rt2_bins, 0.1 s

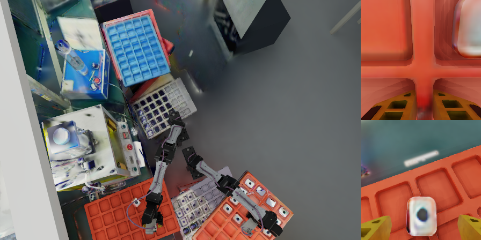R 365 383 93, 31 67 -68, 92 -39 4, 63. L -181 543 127, 11 4 -99, 43 -90 1, 13. Camera 122 210 1615, -9 -23 -97, -93 37 0

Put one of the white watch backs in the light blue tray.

0 129 130 122 128 128 128 84 128 128 128 128 128 128 254
